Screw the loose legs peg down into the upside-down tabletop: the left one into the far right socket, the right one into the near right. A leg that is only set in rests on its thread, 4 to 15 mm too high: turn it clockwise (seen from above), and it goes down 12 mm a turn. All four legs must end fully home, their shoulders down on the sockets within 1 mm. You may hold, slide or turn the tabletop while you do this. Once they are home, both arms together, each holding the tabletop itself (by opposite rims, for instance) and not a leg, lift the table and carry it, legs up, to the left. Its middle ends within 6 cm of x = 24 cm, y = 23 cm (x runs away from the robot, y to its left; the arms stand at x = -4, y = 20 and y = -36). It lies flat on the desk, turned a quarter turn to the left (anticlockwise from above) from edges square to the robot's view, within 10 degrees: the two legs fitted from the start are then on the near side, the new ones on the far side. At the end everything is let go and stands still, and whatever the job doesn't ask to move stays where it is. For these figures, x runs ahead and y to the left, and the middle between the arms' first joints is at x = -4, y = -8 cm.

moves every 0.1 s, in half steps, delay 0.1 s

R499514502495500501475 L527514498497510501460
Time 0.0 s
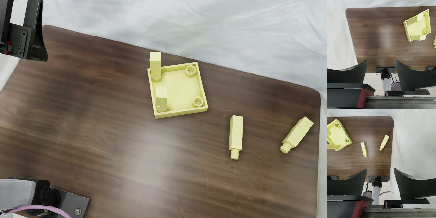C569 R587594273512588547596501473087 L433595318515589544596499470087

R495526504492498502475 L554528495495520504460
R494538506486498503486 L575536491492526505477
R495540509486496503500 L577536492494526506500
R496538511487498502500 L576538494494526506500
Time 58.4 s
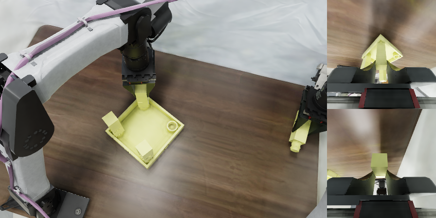C569 R595657294494599488591501459030 L486644317501600500600499493030

R459468487520476493490 L506512506502670504490
R460472485519476492490 L506512506502672504490
R459472487520476493490 L507512509501672505490
R458468489522474494490 L505512508501672505490
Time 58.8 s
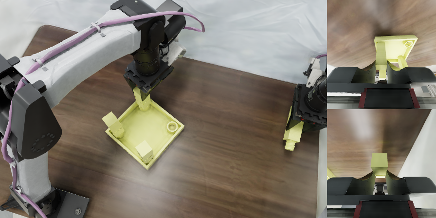C569 R590655295499600499595501470030 L486644316501600501565500424030

R459468490522474494490 L503512507501672505490
R458470489522474494490 L503512507501672505490
R456474488522474494490 L503512507501672505490
R456474488521474496490 L505512508501654505490
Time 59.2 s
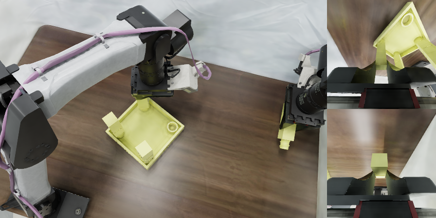C569 R584652296503599512598500481030 L486644316501600501489501401030

R456474488522474499490 L506512506501636505490
R456476488523474500490 L507512504501604505490
R454478487523474500490 L507512504500580504490
R452478487522474502490 L510512503500554504490
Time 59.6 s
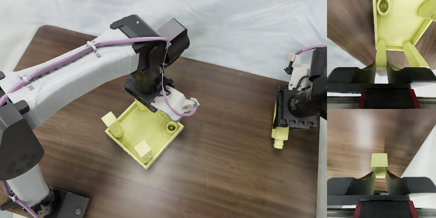C569 R579650296503597524600499492030 L485644317501600501435501424030

R452478487522474502490 L510512503501534503490
R452480487522474502490 L508512502501522503534
R452480487521472503490 L509512501499516502534
R452480487521472503490 L509510501499512502528
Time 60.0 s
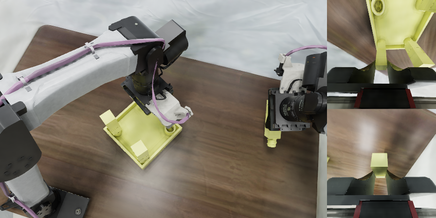C569 R573648297500593536600499502030 L485645317500600501425501434047

R452482487523472504490 L509508501499510502500
R452484487523472504490 L507506500499466502500
R450484486522472506490 L507506500499422502500
R450484486522472506490 L506502501500384500500
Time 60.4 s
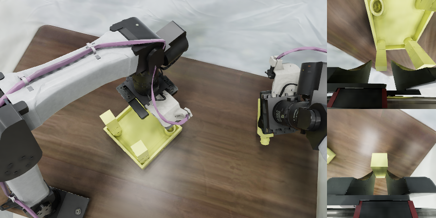C569 R567646298494588547599499514030 L486645317500600500427500432062

R450484486522472506490 L506496501501364498500
R450484486521472508490 L503492499499354497500
R450486486521472508490 L503492499498350499500
R448486485523472509490 L500494500498346499500
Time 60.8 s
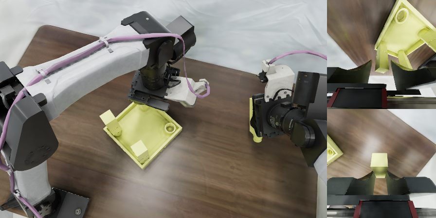C569 R561644298486581557597499525030 L487646317500600500478500402062

R446488484523472509490 L501496503499344497500
R446486484522472511490 L503496502499344497500
R447488483520472510490 L506494501498346499500
R447488483519470511490 L508494502498346499500
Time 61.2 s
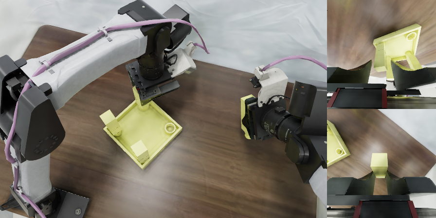C569 R555643299477573564594499535030 L486645317500600500548500412062

R447488483519470511490 L511496504498346499500
R446486484521470512490 L511496504499346497500
R446488482521470512490 L510494506499346497500
R446488482520472514490 L510466506498374499500
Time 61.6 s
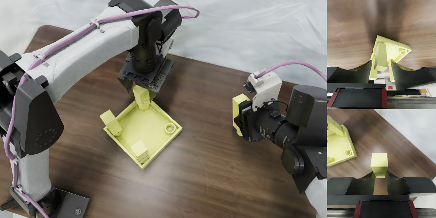C569 R549641300466564568589500545030 L486645316499600499594500466062

R444490481518472513490 L513430510501404498500
R451492480514474511490 L519416518505434496500
R438494479517472515490 L522422525511442493500
R423494480520468517490 L512438519509442496500
